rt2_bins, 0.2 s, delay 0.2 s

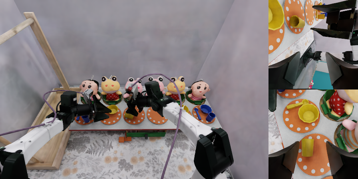R 391 -18 209, 33 81 -48, 94 -34 6, 60. L 332 96 229, 37 -89 -28, -7 -33 94, 60. Camera -68 -24 810, 70 -3 -71, -1 -100 3

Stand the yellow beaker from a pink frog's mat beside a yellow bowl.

0 128 128 128 128 128 128 83 128 128 128 128 128 128 83
